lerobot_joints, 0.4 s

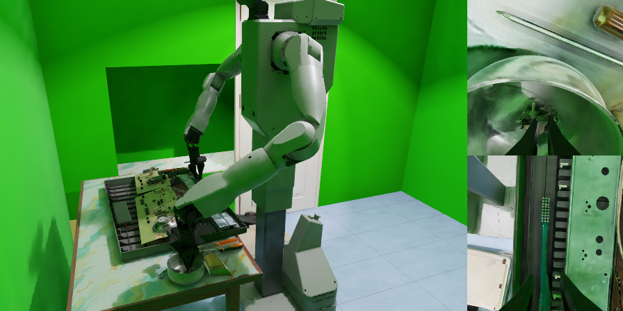R joints -26 -61 76 103 -1 -20 40, 330 -199 62, -5 37 -93, 99 14 0, 24. L joints 31 50 -58 -64 -10 26 56, 542 449 30, 1 0 -100, -94 -34 -1, 9. Torso joints -46. Base. Camera 743 1428 791, -33 -88 -34, -94 35 0
{"right_j1.pos": -26.3, "right_j2.pos": -60.7, "right_j3.pos": 76.3, "right_j4.pos": 103.4, "right_j5.pos": -1.1, "right_j6.pos": -20.4, "right_j7.pos": 40.2, "right_grip.pos": 26, "left_j1.pos": 30.5, "left_j2.pos": 49.8, "left_j3.pos": -57.5, "left_j4.pos": -63.9, "left_j5.pos": -10.0, "left_j6.pos": 25.6, "left_j7.pos": 55.9, "left_grip.pos": 10, "t1.pos": -46.2, "forward.pos": 0.0, "left.pos": 0.0, "turn_left.pos": 0.0}

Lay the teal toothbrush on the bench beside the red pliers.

{"right_j1.pos": -25.5, "right_j2.pos": -59.4, "right_j3.pos": 76.8, "right_j4.pos": 102.0, "right_j5.pos": -0.3, "right_j6.pos": -20.3, "right_j7.pos": 38.7, "right_grip.pos": 19, "left_j1.pos": 30.5, "left_j2.pos": 49.8, "left_j3.pos": -57.5, "left_j4.pos": -63.9, "left_j5.pos": -10.0, "left_j6.pos": 25.6, "left_j7.pos": 55.9, "left_grip.pos": 6, "t1.pos": -46.2, "forward.pos": 0.0, "left.pos": 0.0, "turn_left.pos": 0.0}
